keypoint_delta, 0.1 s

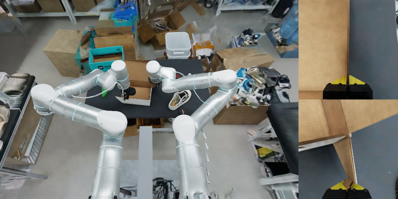R 68 1197 907, 13 94 32, 36 -34 87, 0. L -222 1179 749, 0 100 0, -13 0 -99, 2. Camera 1266, -2 85 53, 100 2 0

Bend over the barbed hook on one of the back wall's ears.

R496498501499500499500500499 L499502499501500504499500496
